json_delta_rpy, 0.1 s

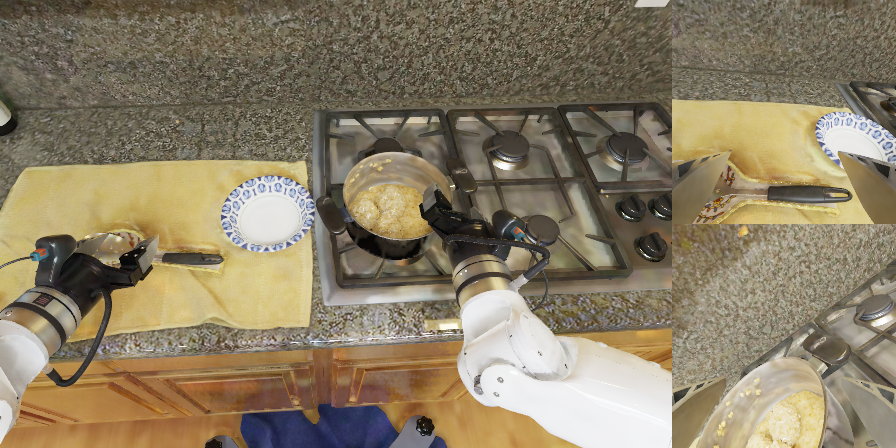R 563 -254 203, 96 -10 -26, -23 -80 -56, 85. L 561 275 172, 87 -25 -42, -20 -97 15, 85. Camera 171 -8 770, 54 -7 -84, -10 -99 2

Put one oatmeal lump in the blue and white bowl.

{"right": {"position": {"x": 4.0, "y": 5.5, "z": -2.0}, "rotation": {"roll": -1.7, "pitch": 2.9, "yaw": 1.6}}}
